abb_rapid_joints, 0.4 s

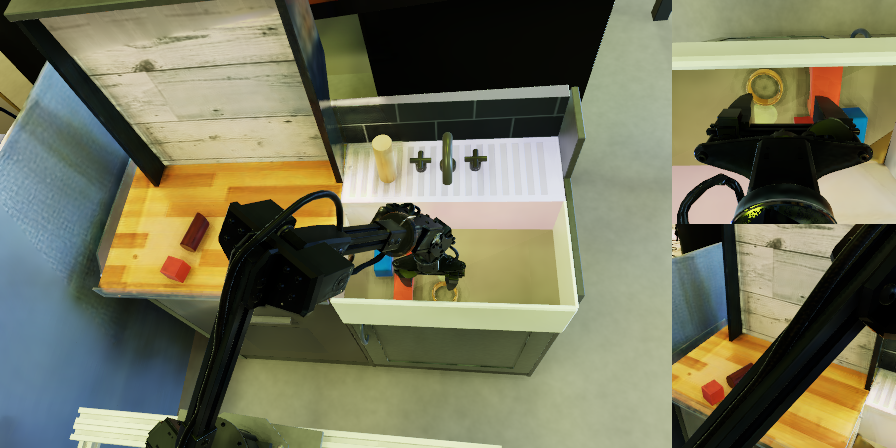R joints -35 44 9 4 35 -39, 293 -207 -24, 1 0 -100, -2 100 0, 53. Camera 11 -251 700, 44 24 -87, 15 -97 -19
MoveAbsJ [-34.8,44.3,9.0,3.6,35.0,-38.9], vmax, fine, tool0;
g_MoveTo 53.3;

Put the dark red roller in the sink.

MoveAbsJ [-26.1,34.6,17.4,3.3,36.2,-29.0], vmax, fine, tool0;
g_MoveTo 54.6;
